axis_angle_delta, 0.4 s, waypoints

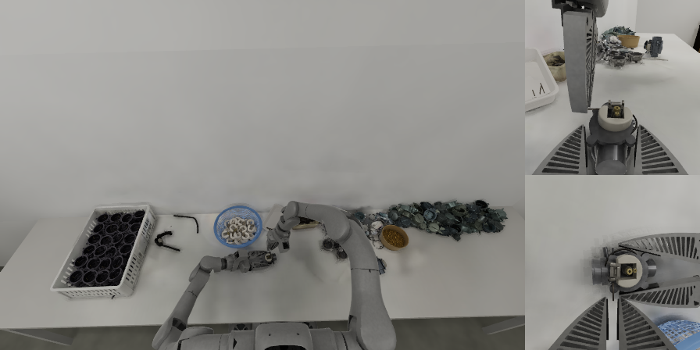R 517 10 65, 2 27 -96, -25 93 26, 12. L 469 32 33, 25 -88 -41, -96 -28 0, 66. Camera -79 40 1299, 68 0 -73, -2 -100 -2

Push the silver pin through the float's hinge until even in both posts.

right position: -0.1 0.2 -0.3; rotation: 0.49 0.13 0.86 0.8; gripper: 0.0
left position: 0.0 0.1 -0.2; rotation: 0.80 0.57 0.18 0.3; gripper: 5.8
